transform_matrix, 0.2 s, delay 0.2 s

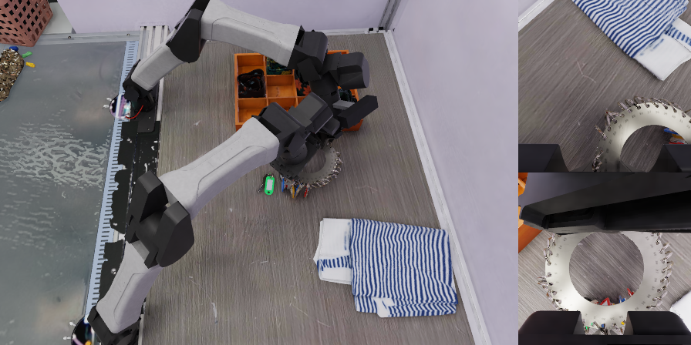R 380 -3 95, 25 24 -94, 70 -72 0, 10. L 484 89 88, 28 -48 -83, -81 -58 7, 27. Camera 291 -361 832, 3 45 -89, 100 -7 0
right matrix: 0.671 0.699 0.249 0.380 0.657 -0.715 0.239 -0.003 0.345 0.003 -0.939 0.095; gripper: 0.010
left matrix: 0.513 -0.812 0.278 0.484 -0.656 -0.580 -0.482 0.089 0.553 0.065 -0.831 0.088; gripper: 0.027

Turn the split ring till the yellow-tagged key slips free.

right matrix: 0.672 0.696 0.253 0.378 0.654 -0.718 0.237 -0.004 0.346 0.006 -0.938 0.099; gripper: 0.011
left matrix: 0.509 -0.814 0.281 0.485 -0.656 -0.578 -0.486 0.089 0.557 0.063 -0.828 0.090; gripper: 0.000
